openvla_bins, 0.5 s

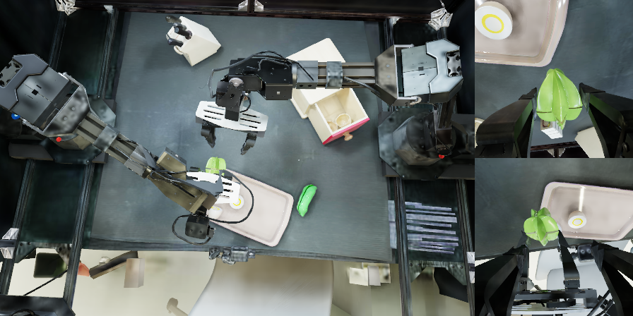R -23 -25 775, -9 55 83, 97 23 -5, 60. L -57 46 832, 6 -9 99, -99 -16 5, 43. Camera 912, 0 -25 -97

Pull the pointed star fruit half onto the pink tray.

128 129 130 128 129 128 255 139 131 127 128 129 134 0
